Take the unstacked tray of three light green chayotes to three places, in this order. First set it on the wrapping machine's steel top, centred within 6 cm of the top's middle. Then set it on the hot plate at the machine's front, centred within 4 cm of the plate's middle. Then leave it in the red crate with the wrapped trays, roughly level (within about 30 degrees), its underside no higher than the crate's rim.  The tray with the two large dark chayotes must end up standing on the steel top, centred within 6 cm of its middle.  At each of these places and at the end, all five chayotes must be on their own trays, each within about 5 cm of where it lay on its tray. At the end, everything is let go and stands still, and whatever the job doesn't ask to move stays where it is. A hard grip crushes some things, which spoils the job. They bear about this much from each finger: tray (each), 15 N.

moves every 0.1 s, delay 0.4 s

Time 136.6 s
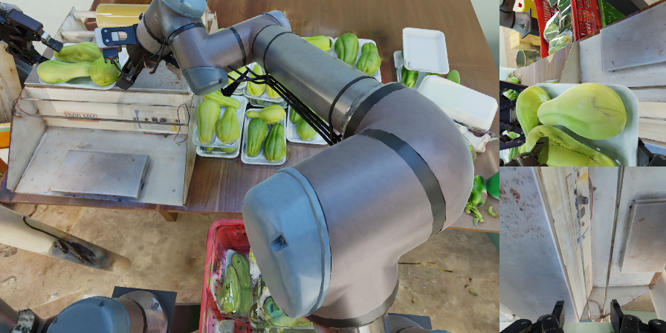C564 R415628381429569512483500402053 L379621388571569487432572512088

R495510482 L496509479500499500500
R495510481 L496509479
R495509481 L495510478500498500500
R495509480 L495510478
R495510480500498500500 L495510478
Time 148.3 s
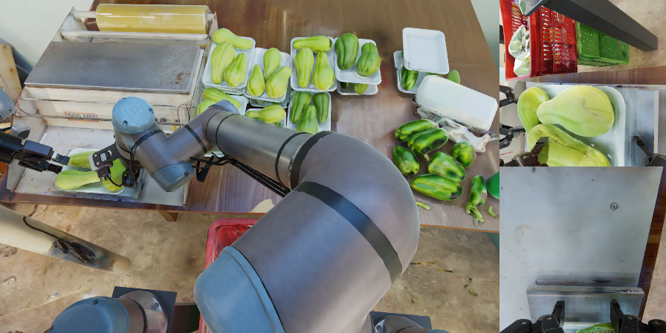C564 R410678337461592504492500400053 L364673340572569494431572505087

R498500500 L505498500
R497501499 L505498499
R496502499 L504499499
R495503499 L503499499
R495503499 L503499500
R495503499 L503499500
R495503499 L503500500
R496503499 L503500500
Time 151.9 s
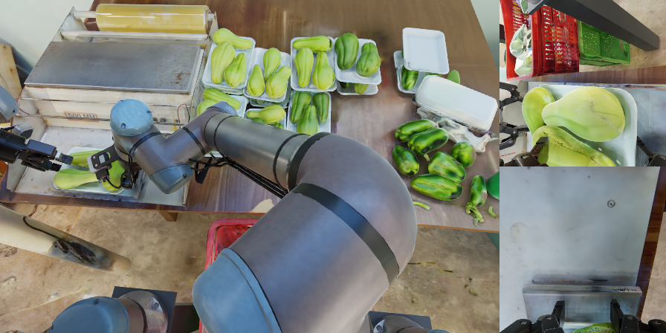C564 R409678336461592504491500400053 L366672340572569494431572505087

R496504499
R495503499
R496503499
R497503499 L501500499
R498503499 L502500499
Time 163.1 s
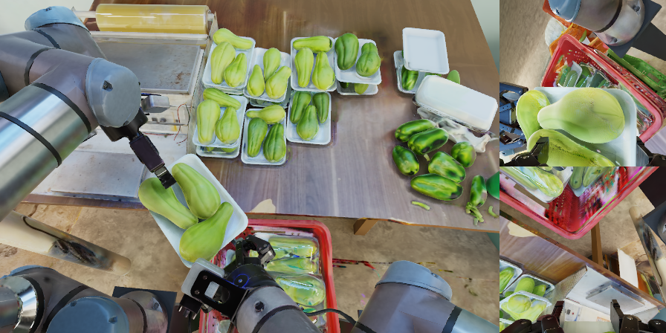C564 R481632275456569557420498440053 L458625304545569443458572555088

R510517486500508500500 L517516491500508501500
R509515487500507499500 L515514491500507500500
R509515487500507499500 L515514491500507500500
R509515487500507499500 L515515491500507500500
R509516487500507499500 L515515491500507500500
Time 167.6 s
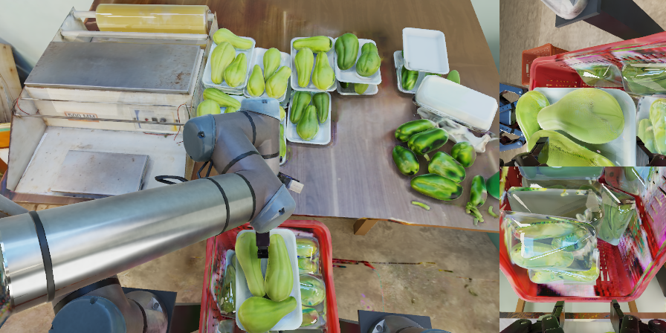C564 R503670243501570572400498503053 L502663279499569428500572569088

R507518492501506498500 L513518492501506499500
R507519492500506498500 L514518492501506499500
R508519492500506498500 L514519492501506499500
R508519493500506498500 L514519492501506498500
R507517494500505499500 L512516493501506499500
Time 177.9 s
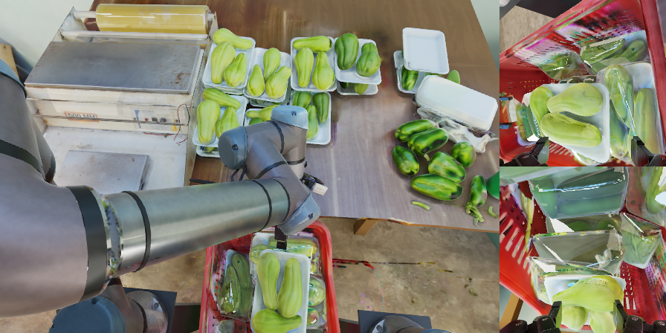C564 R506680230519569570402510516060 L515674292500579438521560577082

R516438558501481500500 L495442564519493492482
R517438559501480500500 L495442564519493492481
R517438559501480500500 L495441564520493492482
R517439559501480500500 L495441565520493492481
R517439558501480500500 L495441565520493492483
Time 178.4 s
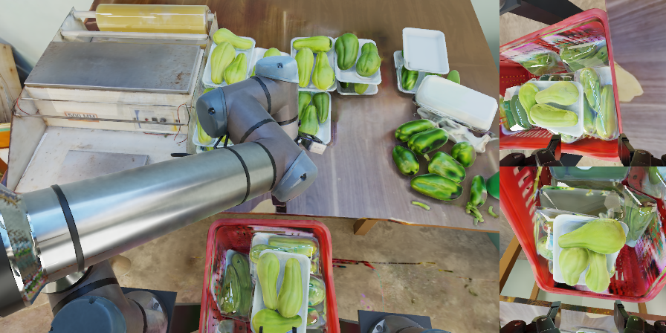C564 R509660245506570571401511498061 L514657311510588454520543588062

R516438558502480500500 L495441565520493492481
R516438558502480500500 L494441565519493492482
R516437558502480500500 L494441565519493492481
R516437558502480500500 L494441565519493492482
R515435558502480500500 L495441565520493492480
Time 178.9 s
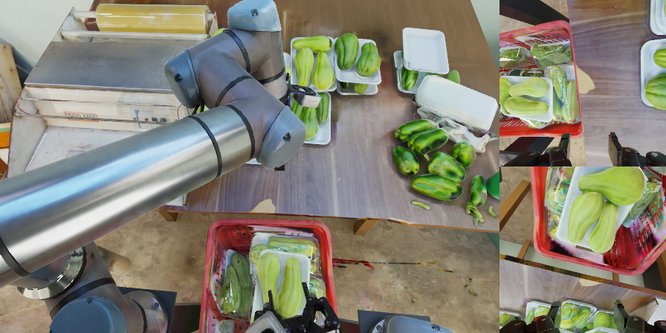C564 R513643261493570571403510480061 L513641328519594472517525595041

R515435558503480500500 L495441564520493492482
R515434558503480500500 L495441564520493492480
R515434558503480500500 L494441564520494492482
R512449544503485501500 L495455549515495494490
R508464530502490501500 L497469534510497495491
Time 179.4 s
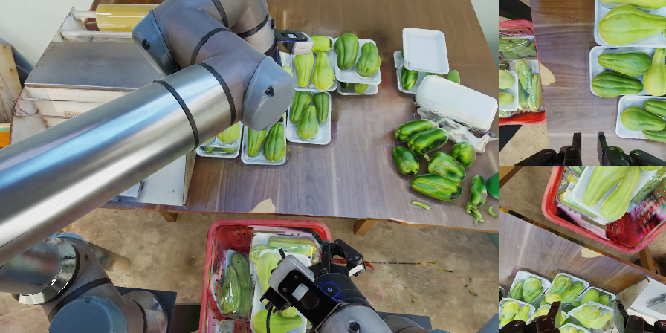C564 R518625279478571567409510460061 L511624347528596493511504599019

R505478517502495501500 L498482520506498497500
R503489508 L499491511503499498500
R502495504 L499496506
R501498502 L500499503
L500500502
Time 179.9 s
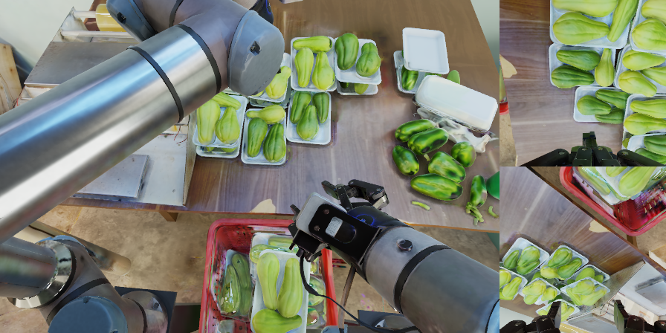C564 R521608294466570563418511444061 L510608364535593512504485599000

hold
hold
hold
hold
hold
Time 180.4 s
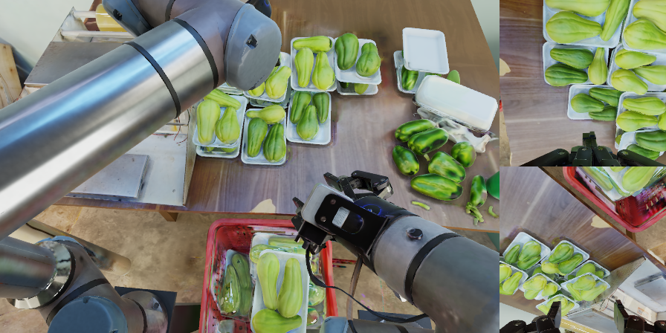C564 R522607295465569563418511443061 L510607365536592514504484599000

hold
hold
hold
hold
hold
hold
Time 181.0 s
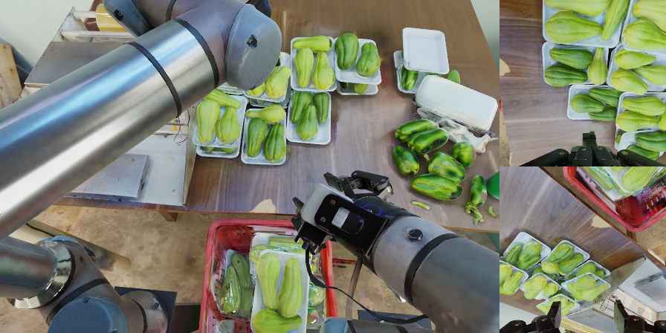C564 R522607295465569564418511444061 L510607366535592514504484599000

R500498501
R501494504499498499500
R503488510499497498500
R505480517498496497500
R507473526497494496500
R510466536496493494500
R513461546495491493500
R517458558494489493500
R522457569494488493500
R527458581493486493500
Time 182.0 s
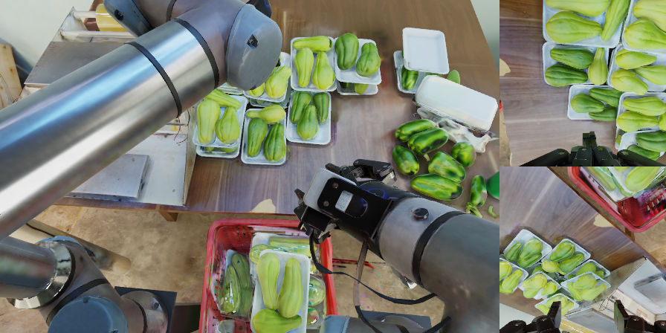C564 R523602300465572560421512440061 L510607365535593514504484599000

R533461593493485493500
R539467604493484493500
R545475613492483494500
R551486622492482495500
R541493595494486497500
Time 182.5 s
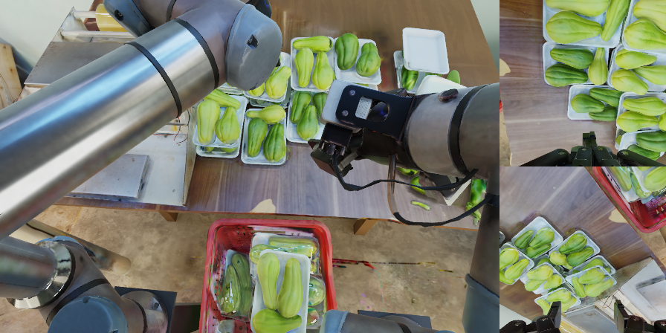C564 R528591316464577552429513431061 L510607365535593514504484599000

R546503599495485498500
R552513603495484498500
R561525614495483499500
R550523591496486499500
R556534595496486500500
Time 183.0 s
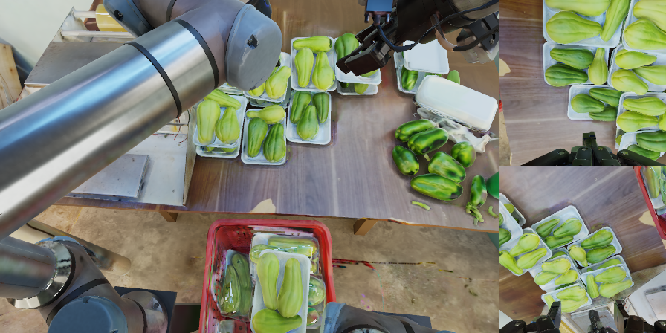C564 R541584352461584538443511418061 L510607365535593514504484599000

R561546596496485501500
R568559602496484503500
R555550580497487502500
R558560579497487503500
R560569575498487504500
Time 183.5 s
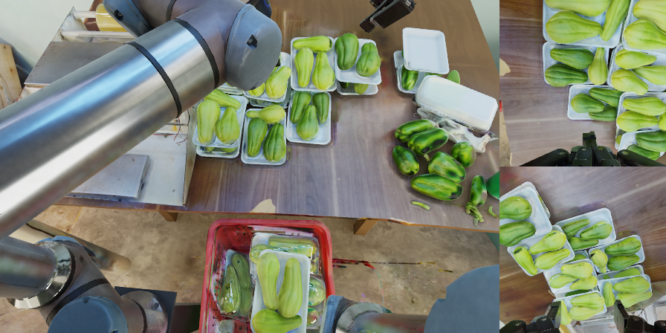C564 R555590379457586528456507411061 L510607365535593514504484599000

R565581575498486505500
R551566558499489504500
R551572554499489504500
R550575548499489504500
R551581546500489505500
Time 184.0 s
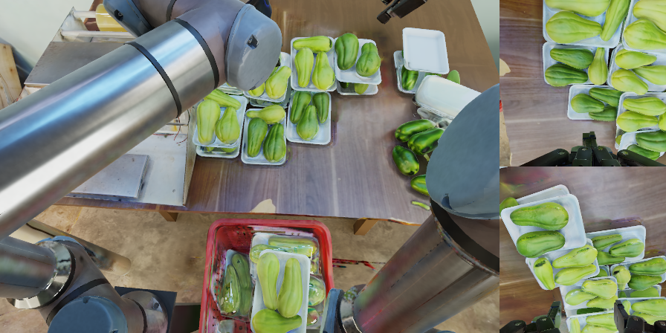C564 R575610408450585517471502404061 L510607365535593514504484599000

R549583541500490505500
R545579535500491505500
R538570528500492505500
R530557521500494504500
R522542514500495503500
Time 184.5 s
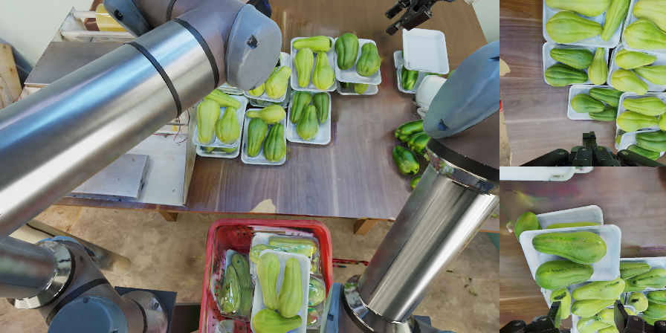C564 R590633424445583510482500402061 L510607365535593514504484599000

R514526508500497502500
R508515505
R505507502
R503503501
R502501501
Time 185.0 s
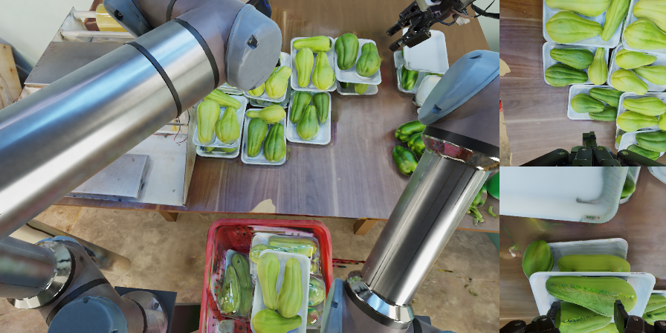C564 R600650430441580506489499401061 L510607365535593514504484599000

hold
hold
hold
hold
hold
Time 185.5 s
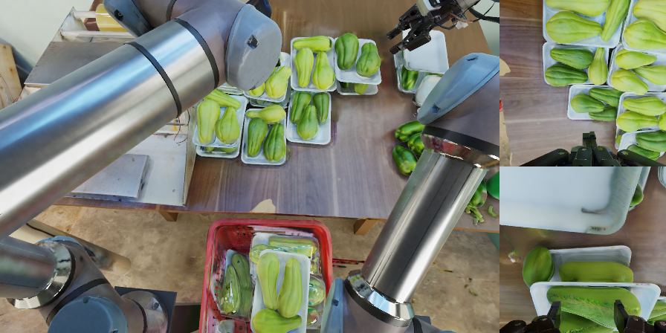C564 R601653431440580505490499400061 L510607365535593514504484599000

L503500504
L512501515
L526503532
L542507552
L557514571
L569524587
L577537600
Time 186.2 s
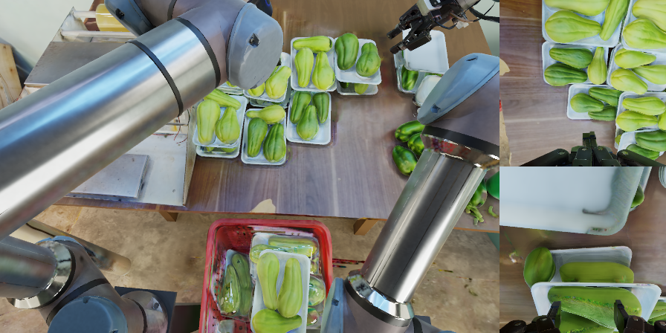C564 R601653431440580506490499400061 L511607367535592514504484599000

L561534580
L562545584
L562558586
L565571591
L550560572
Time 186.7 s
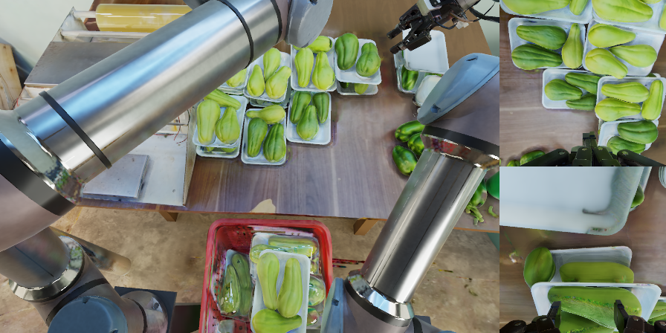C564 R601653431440580506490499400061 L530613391535592514504484599000

L547568569
L541571563
L537574559
L532570551
L523556539
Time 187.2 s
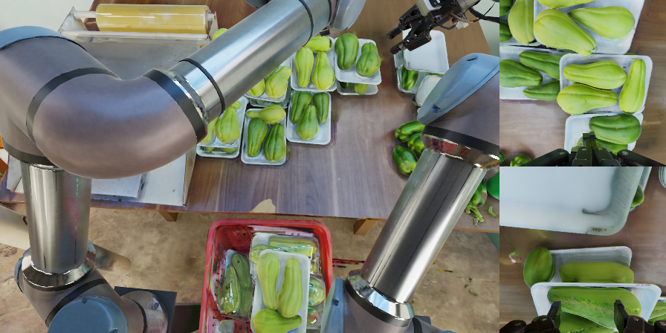C564 R601653431440580506490499401061 L547629415535592514504484599000

L514539525
L508524515
L504514508
L502508504
L501505502
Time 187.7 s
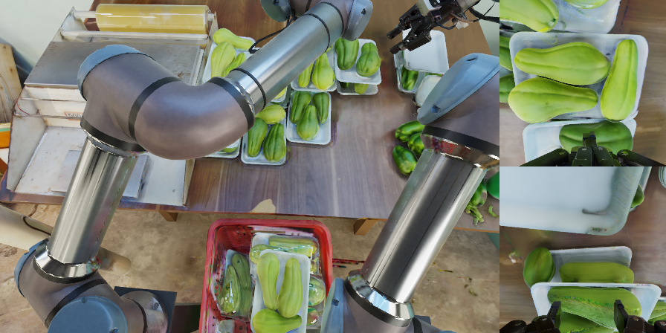C564 R601653431440580506490499401061 L557647430535592514504484599000

L500503501
L500502500
hold
hold
hold
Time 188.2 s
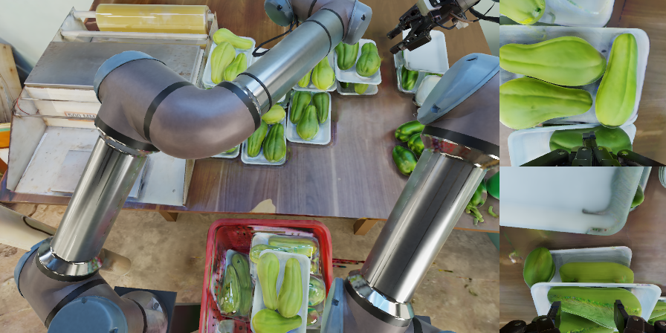C564 R601653431440580506490499401061 L558652433535593514504484599000

hold
R500501500 L499501500
R500502500 L500502500
R500503500 L500502500
R500504500 L500502500500500501500
R500505499 L500503500
R500505499 L500504500
R500505499 L500504499
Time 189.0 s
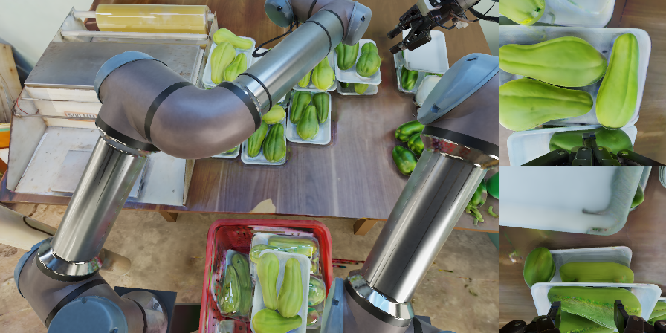C564 R601653431440580506490500401061 L558652433535593514504484599000

R500505499 L501503499
R500505500 L501503499499500501500
R500505500 L502504499
R500505500 L502504499
R500505500 L502503499
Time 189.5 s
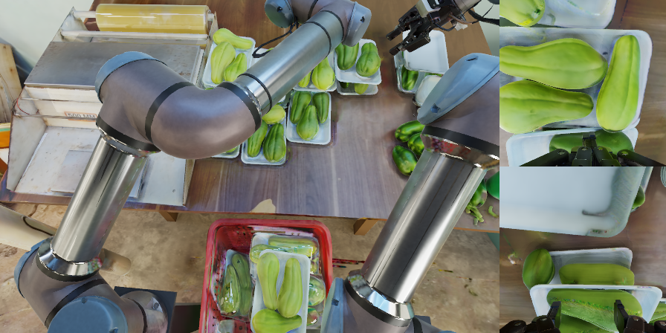C564 R601654431440580506490499401061 L558653433535593513504484599000

R500506499 L502503499
R500506499 L501503499
R500506499 L501503500
R500506500 L501504500499501501500
R500505500 L501504500
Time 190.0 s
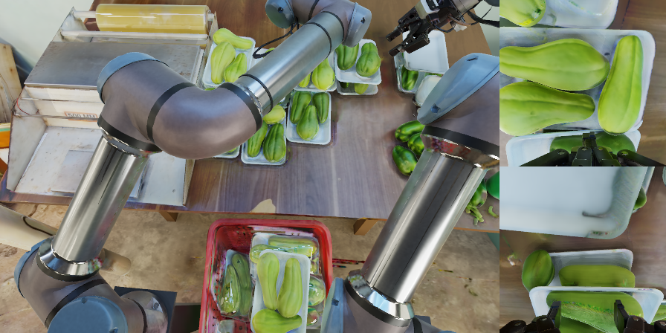C564 R601655431440580506490500401061 L558654433534593513504485599000

R500505500 L501504499
R500506500 L502503499
R500507499 L501503499
R500507499 L501504499
R500507499 L502504499
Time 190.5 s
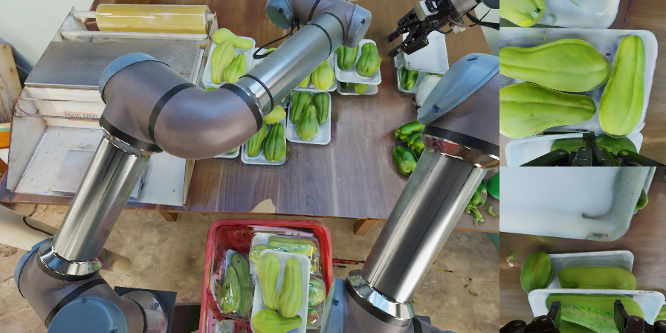C564 R601656431440580506490500401061 L558655432533594512504486599000

R500507499 L502504499
R500507500 L502504499
R500507500 L502504499499500501500
R500507500 L501504499
R500508499 L501504499
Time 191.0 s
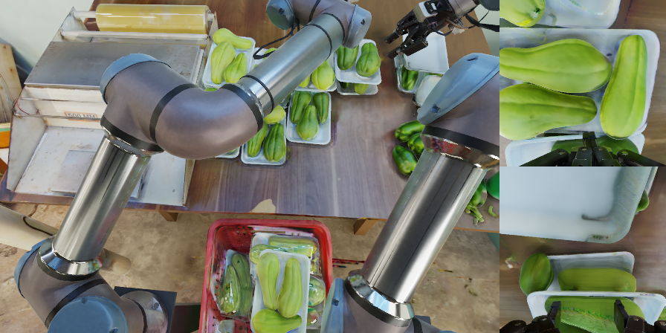C564 R601657431440580506490500401061 L558656432533594512505486599000

R500508499 L501503500
R500508499 L502504500
R500508499 L502504500
R500508499 L502504499
R500508499 L502503499
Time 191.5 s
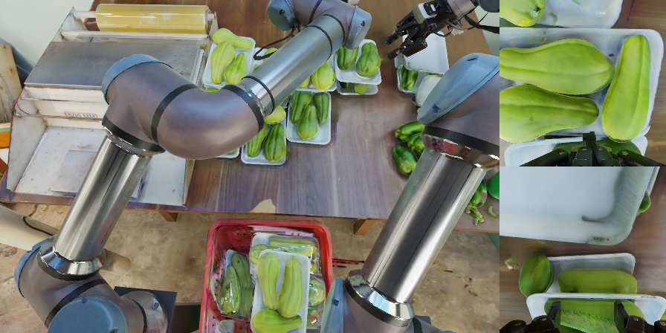C564 R601659431440580506490500401061 L558658432532594511505487599000

R500508500 L502503499499500500500
R500508500 L501504499
R500508500 L501504499
R500508499 L501503500
R500508499 L501503500
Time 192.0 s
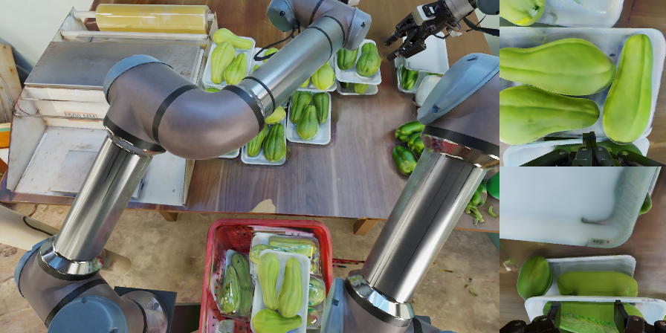C564 R601660431440580506490500400061 L558659432532594511505487599000

R500508499 L501503500499500501500
R500508499 L501503500
R500507499 L501503500
R500508499 L501503500
R500508500 L501503500
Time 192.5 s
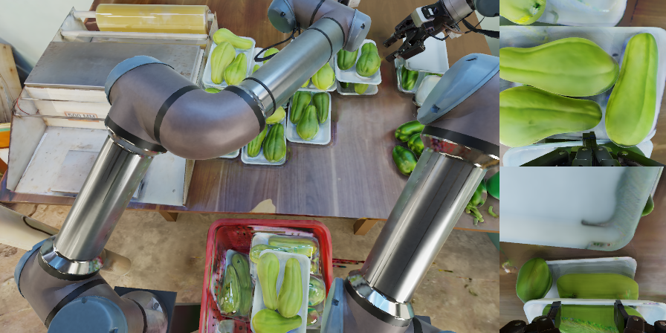C564 R601661431440580506490500400061 L558660432532594510505488599000

R500508500 L501503500
R500508500 L501503500
R500508500 L501503500
R500508499 L501504500
R499508499 L501504500
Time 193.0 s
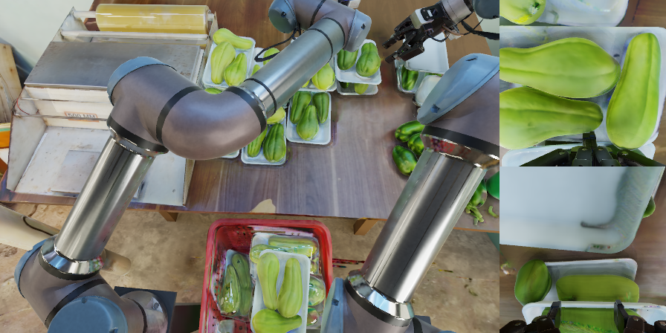C564 R601662431440580506490500400061 L558661432531595509505489599000

R499508499 L501504500
R499508499 L501504500
R499507500 L501504499
R499507500 L501504499
R499508500 L501504499
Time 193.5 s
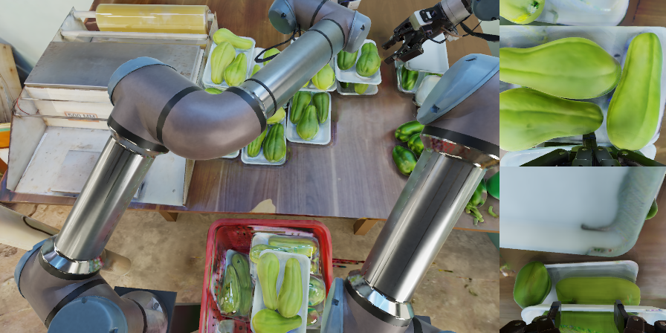C564 R601663431440580506490500400061 L558662432532594509505489599000

R499508500 L501504500
R499508500 L501503500
R499508499 L501504500
R499508499 L501504500
R499508499 L501505499
